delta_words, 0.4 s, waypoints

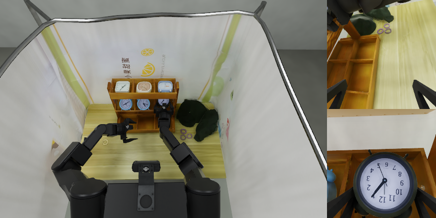R 29 1117 723, -1 9 100, 100 1 1, 84. L -150 1155 536, 79 56 24, 11 26 -96, 99. Camera 1355, 2 85 52, 100 -3 0

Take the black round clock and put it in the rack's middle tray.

R right 4 up 3 away 1 tipnear 2 ccw 1 tipright 1 close 41 L right 0 open 1
